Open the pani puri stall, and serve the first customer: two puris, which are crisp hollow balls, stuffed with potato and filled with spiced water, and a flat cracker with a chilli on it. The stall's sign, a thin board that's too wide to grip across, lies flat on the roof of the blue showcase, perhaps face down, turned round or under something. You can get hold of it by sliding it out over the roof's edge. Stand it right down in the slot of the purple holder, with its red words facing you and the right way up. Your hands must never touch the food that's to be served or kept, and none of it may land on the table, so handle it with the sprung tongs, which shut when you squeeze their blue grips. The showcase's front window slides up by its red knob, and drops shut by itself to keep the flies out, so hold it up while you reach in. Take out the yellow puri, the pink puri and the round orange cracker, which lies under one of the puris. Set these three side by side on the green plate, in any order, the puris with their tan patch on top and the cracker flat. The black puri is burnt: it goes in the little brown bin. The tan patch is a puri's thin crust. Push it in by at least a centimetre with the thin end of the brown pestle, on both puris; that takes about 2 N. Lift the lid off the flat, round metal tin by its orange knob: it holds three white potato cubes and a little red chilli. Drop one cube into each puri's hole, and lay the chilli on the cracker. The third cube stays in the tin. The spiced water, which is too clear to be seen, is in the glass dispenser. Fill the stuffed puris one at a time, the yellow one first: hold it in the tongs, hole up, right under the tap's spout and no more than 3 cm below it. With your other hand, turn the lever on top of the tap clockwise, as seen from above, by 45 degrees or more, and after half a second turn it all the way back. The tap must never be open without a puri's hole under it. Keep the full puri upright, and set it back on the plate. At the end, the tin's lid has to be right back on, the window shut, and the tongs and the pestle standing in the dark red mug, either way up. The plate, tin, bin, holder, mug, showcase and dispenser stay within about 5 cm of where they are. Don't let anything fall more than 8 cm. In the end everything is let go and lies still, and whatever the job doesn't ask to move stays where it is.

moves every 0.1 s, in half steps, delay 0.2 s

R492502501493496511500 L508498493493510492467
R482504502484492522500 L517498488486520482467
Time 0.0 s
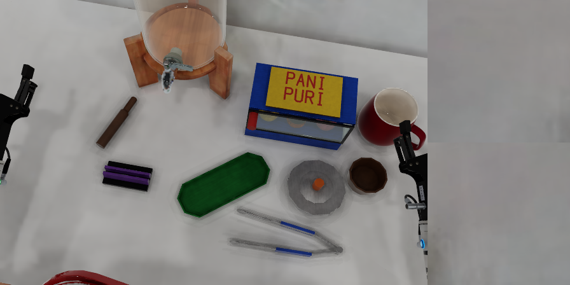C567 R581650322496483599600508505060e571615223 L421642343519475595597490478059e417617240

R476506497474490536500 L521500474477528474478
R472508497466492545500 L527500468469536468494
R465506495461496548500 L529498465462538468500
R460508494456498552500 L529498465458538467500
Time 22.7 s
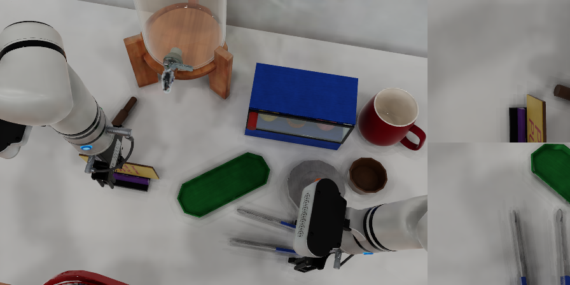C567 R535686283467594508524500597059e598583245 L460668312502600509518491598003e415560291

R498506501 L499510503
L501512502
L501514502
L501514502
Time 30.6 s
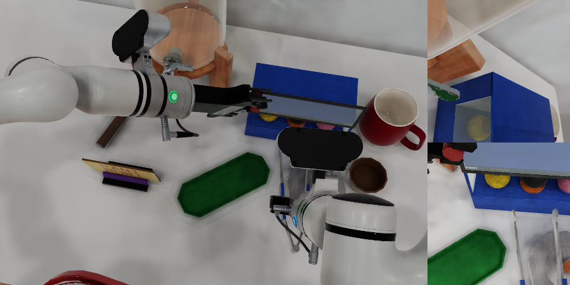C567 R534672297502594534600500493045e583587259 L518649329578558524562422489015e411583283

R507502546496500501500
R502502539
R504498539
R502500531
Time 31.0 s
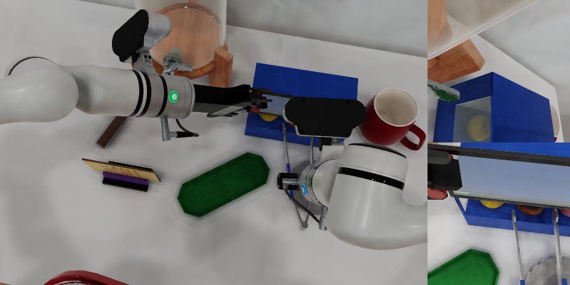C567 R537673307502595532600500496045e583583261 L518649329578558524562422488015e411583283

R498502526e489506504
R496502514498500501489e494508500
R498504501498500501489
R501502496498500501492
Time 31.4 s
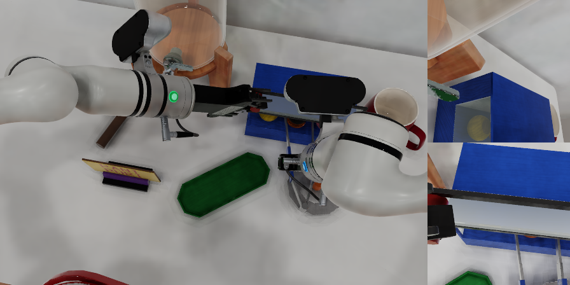C567 R537673313502595532600500495043e581583263 L518649329578558524562422488015e411583283

R499502496500500500494
R499502496500500500494
R501502496500500500494
R500494481498500501504
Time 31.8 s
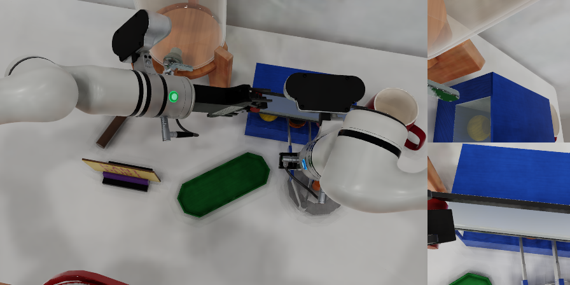C567 R537673313502595531600500495040e581583263 L518649329578558524562422488015e411583283

R498486467
R500486449
R500492437
R502498455
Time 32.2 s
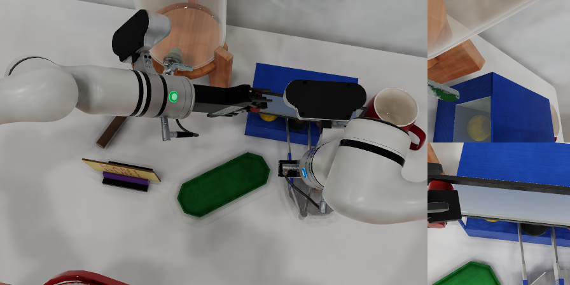C567 R536671308501595530600500495040e582583262 L518649329578558524562422488015e411583283

R522504465506500498500
R545506462512504498500
R562516459512506498500
R569516473514506498500
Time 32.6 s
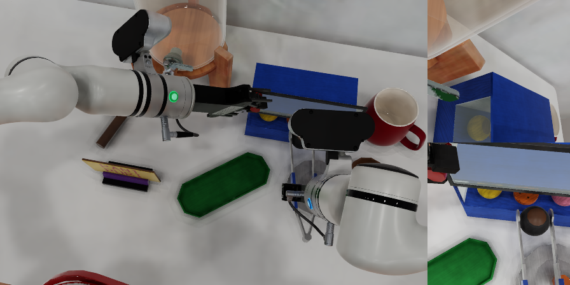C567 R538671299502594533600500495040e587585257 L518649329578558524562422488015e411583283

R570516477514506498500e546514416
R565516479514504498500e542512415
R558516479510506499500
R548514480508506499500
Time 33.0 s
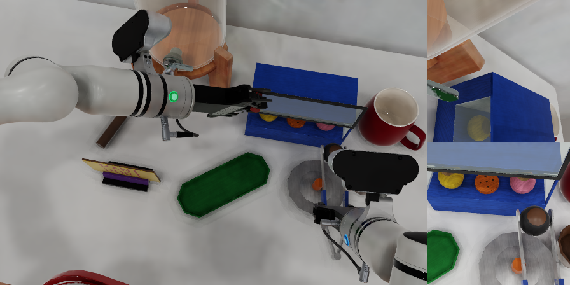C567 R551674294504591542600499492040e596587243 L518649329578558524562422488015e411583283

R537508486508504499500
R526506489506502500500
R523504493
R521504493504502499500
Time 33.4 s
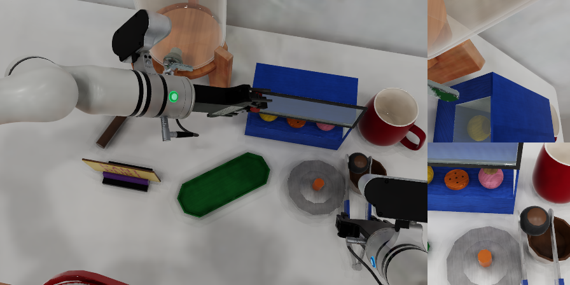C567 R560677290506588547599499489040e601588231 L518649329578558524562422488015e411583283

R522504495e502510461
R515504495504502499500e502510461
R513506494
R513506494
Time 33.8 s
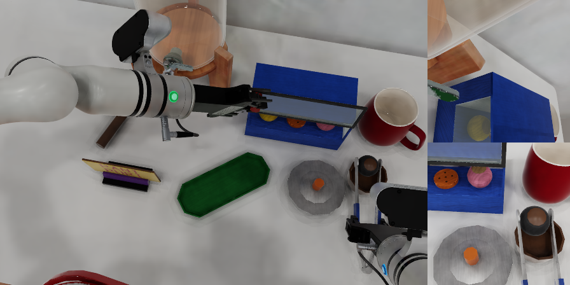C567 R564677289507587549599499488040e602588225 L518649329578558524562422488015e411583283

R515504495504502501500
R511502496e487526441
R503506491
R496502495e501498504
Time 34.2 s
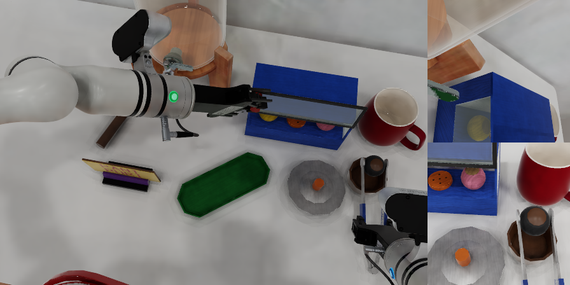C567 R566678289507586551599499489039e602590219 L518649329578558524562422488015e411583283

Re508488518
Re508488518
Re507490515
Re507490515
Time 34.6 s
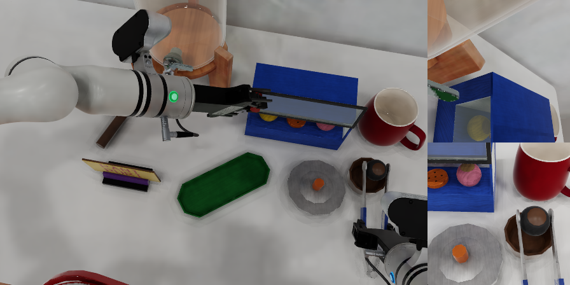C567 R566679288507586551599500487039e599593213 L518649329578558524562422488015e411583283

R499514503
R499532503
R494538494499502503500e449550445
R491530490e459536463
R493514498
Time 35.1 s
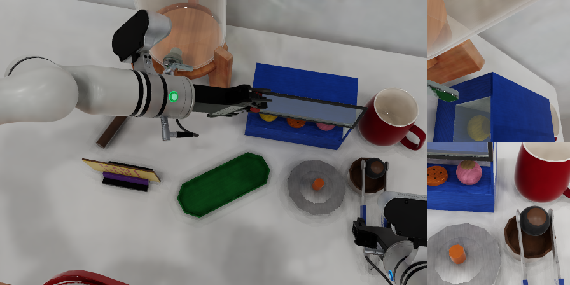C567 R567682289507585552599498489039e595598208 L518649329578558524562422488015e411583283

R495506497
R498502501501500502514
Re506496504
hold
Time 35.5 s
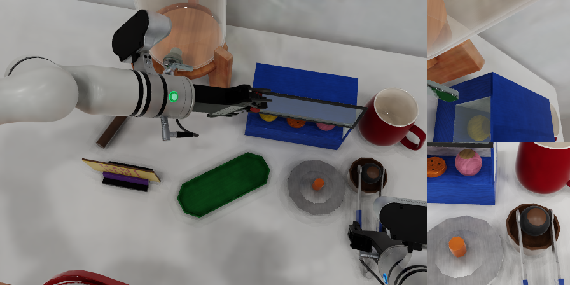C567 R566684288507585552599499488041e589602203 L518649329578558524562422488015e411583283

R499502498499500498492
R499502498500500500491
R495502497499502503494e509494510
Re513492515
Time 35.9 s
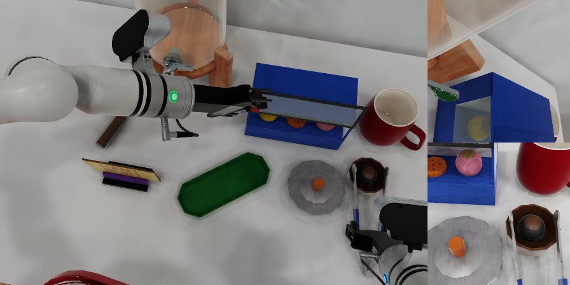C567 R566684288507585552599499488048e589603202 L518649329578558524562422488015e411583283

hold
hold
R499480496
R498460494
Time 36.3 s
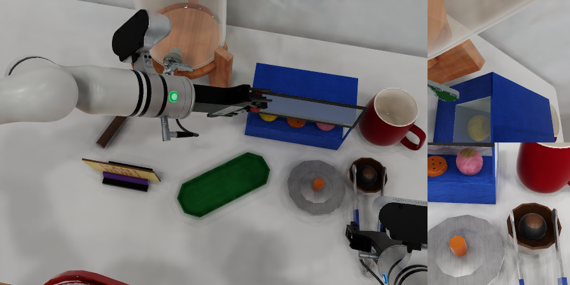C567 R566684288507586551599499488045e590602203 L518649329578558524562422488015e411583283

R490456501500498500500
R478464503496496499500e497506518
R452474514492490501500e488522546
R429484521489488504500
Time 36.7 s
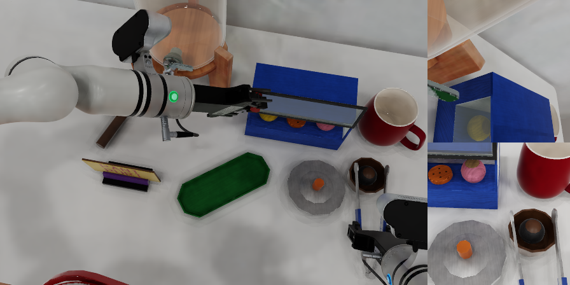C567 R565678287507586550599499489045e591601205 L518649329578558524562422488015e411583283

R436490523490488503500
R446490522492488501500
R455492517491490499500
R457492516494492500500
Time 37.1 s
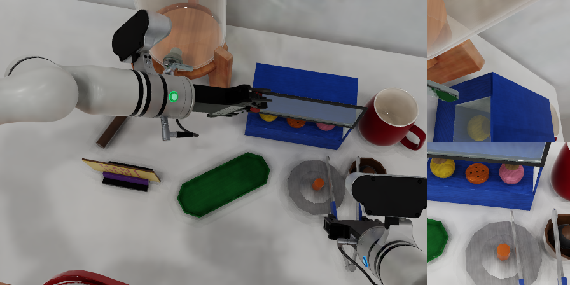C567 R554676290502590543600500496045e588605216 L518649329578558524562422488015e411583283

R466494513496494499500
R474496511496494501500
R480496509496496501500
R485496507497496499500
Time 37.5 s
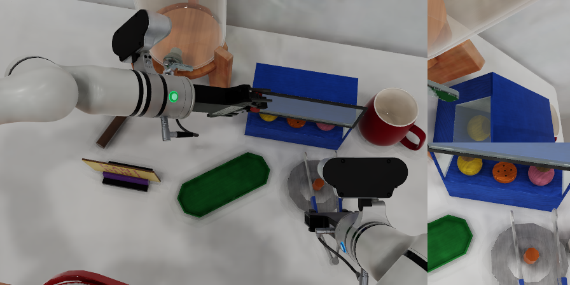C567 R546675292500592539600499502045e585607225 L518649329578558524562422488015e411583283

R484496507e501492529
R485498507498498501500e503490528
R487498506496496499500
R490496508
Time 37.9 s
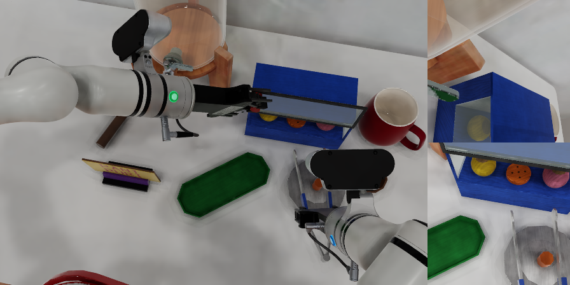C567 R542674293499593537600500504045e584606230 L518649329578558524562422488015e411583283

R492496507
R497498503
hold
hold
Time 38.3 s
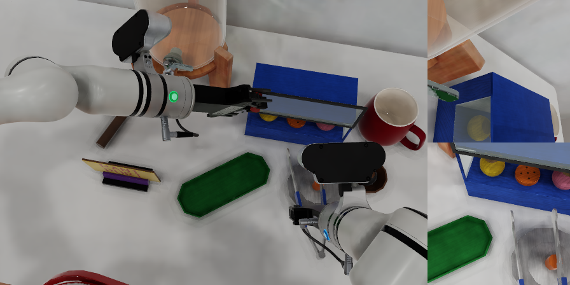C567 R540674294498594535600500505045e583606234 L518649329578558524562422488015e411583283

hold
R500500527498498501500
R498500553496498499500
R498496564
R493498557498500501500
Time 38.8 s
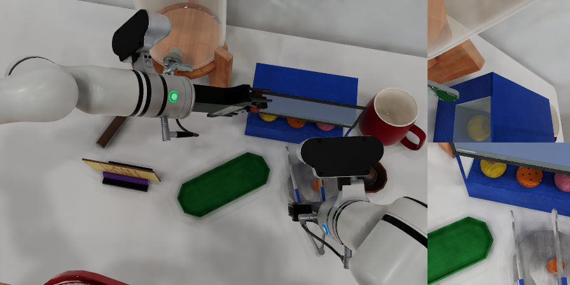C567 R541674297498594534600500506045e583605236 L518649329578558524562422488015e411583283

R493500549
R496498546498500501500
R493502538
R496506533
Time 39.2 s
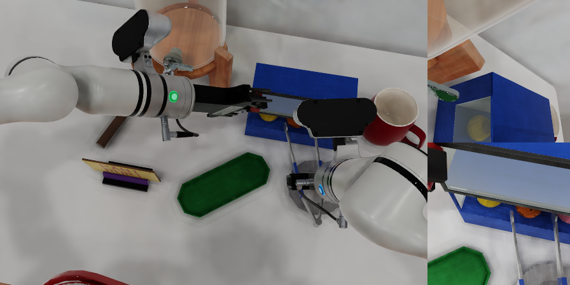C567 R540674308498595532600500506045e580603245 L518649329578558524562422488015e411583283

R495506516500500500488
R498500507500500500488
R499498503500500500492
R501498502500500500495
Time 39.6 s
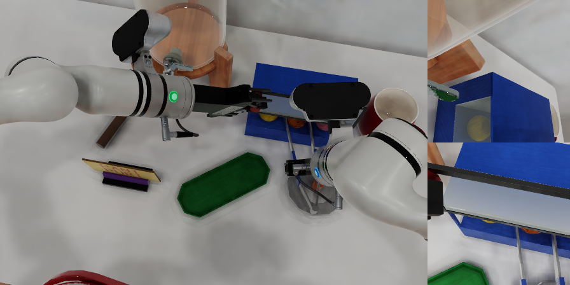C567 R540675313498595532600500506041e578602249 L518649329578558524562422488015e411583283

R501500502500500500495
R501500502500500500495
R502492487500500500505
R501484472
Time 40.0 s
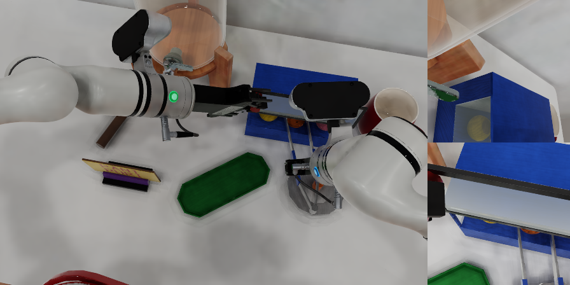C567 R539675313498595531600500506039e578602249 L518649329578558524562422488015e411583283

R506488448
R509494432
R508498453
R488508464504494499500e500518466
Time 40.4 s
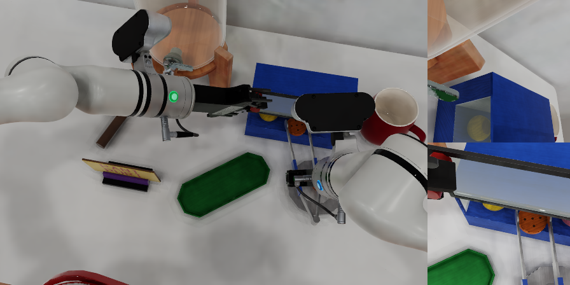C567 R539673305497595532600501506039e580603245 L518649329578558524562422488015e411583283

R470514459506486500500e493524460
R450524457503482503500
R454522475504484501500
R459518484504484501500
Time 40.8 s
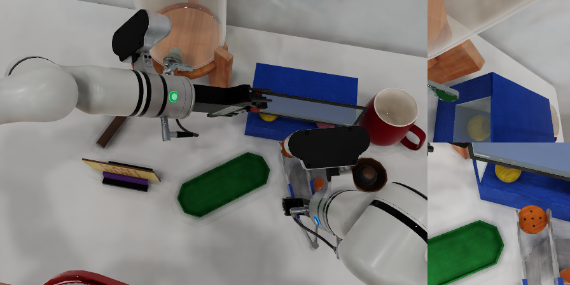C567 R536675297496594533599500512039e581606238 L518649329578558524562422488015e411583283

R465514488505486503500
R477512493504492501500
R480510492503494501500
R481508494503494501500e502494508
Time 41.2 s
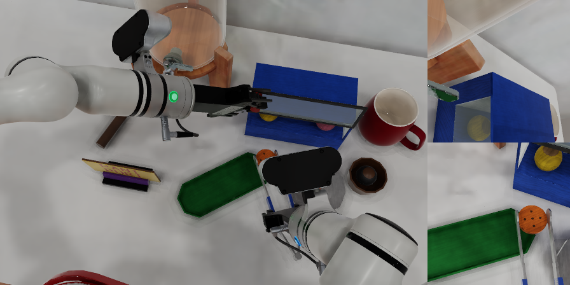C567 R529678293492593536597500522039e579608235 L518649329578558524562422488015e411583283

R485508494502494499500e506492511
R491506499502494499500
R491506499502494499500
R490506495
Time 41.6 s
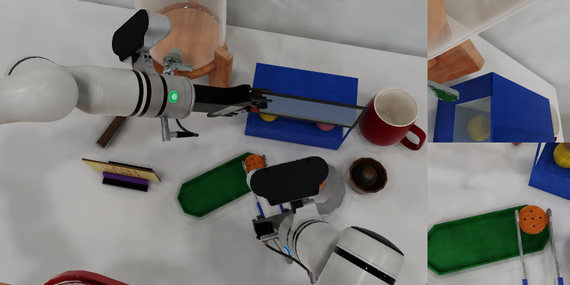C567 R525680292489593537596501526039e579608236 L518649329578558524562422488015e411583283

R490506495502496499500
R492504496
Re505494509
Re505494509
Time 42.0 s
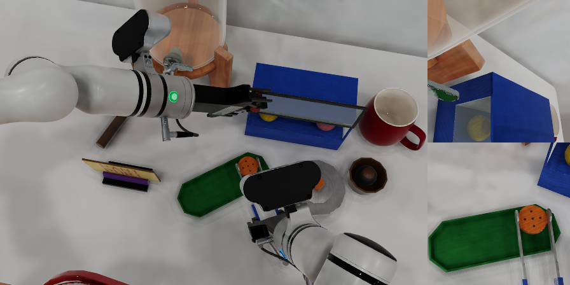C567 R523681291489592537596500529039e579608236 L518649329578558524562422488015e411583283

hold
hold
hold
R504518499
